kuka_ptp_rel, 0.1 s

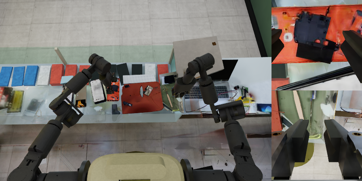R joints -35 81 67 -81 31 129 22, 465 -258 114, 0 0 -100, 9 -100 0, 19. L joints -152 -102 147 -37 -52 82 54, 559 140 29, -2 -18 -98, -100 7 0, 68. Camera 27 -2 1254, 38 0 -92, -1 -100 0

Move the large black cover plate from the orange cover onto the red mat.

R: GRIP(20.5)
L: PTP_REL {A1 0.39, A2 -0.53, A3 -1.95, A4 -0.08, A5 2.02, A6 0.67, A7 0.24}
L: GRIP(69.5)
